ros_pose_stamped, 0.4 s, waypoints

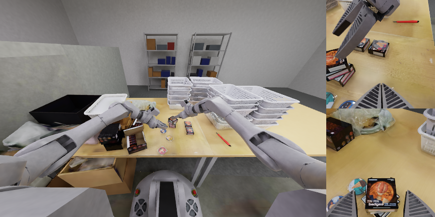R 545 -88 136, 56 44 -70, 62 -79 0, 81. L 413 2 133, 22 -72 -66, -96 -29 0, 0. Base. Camera -116 25 652, 84 0 -54, 1 -100 0
right_pose: {position: {x: 0.5450, y: -0.0884, z: 0.1364}, orientation: {x: -0.872, y: -0.301, z: -0.364, w: 0.126}}
right_gripper: {position: 0.0815}
left_pose: {position: {x: 0.4133, y: 0.0024, z: 0.1328}, orientation: {x: 0.731, y: -0.542, z: 0.335, w: 0.245}}
left_gripper: {position: 0.0000}
base: {forward: 0.0000, left: 0.0000, turn_left: 0.000}

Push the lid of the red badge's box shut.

right_pose: {position: {x: 0.5259, y: -0.1039, z: 0.1482}, orientation: {x: -0.873, y: -0.302, z: -0.362, w: 0.126}}
right_gripper: {position: 0.0828}
